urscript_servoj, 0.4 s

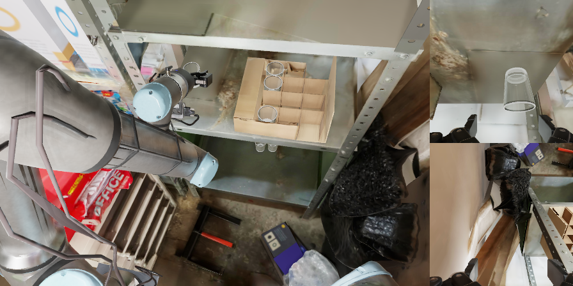R joints 44 -127 110 -95 -69 -42, 376 -370 425, 50 0 -87, 0 100 0, 87. L joints 65 -62 130 -210 -70 -14, 644 256 106, 82 0 -57, 0 100 1, 80. Camera 72 -1 751, 46 19 -87, 20 -97 -11
servoj([0.7688, -2.2125, 1.9211, -1.6604, -1.2083, -0.7310]) # right
rq_move(2) # right
servoj([1.1363, -1.0898, 2.2707, -3.6703, -1.2182, -0.2529]) # left
rq_move(23) # left

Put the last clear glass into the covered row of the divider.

rq_move(0) # right
servoj([1.1610, -1.0935, 2.2762, -3.6815, -1.2380, -0.2365]) # left
rq_move(21) # left
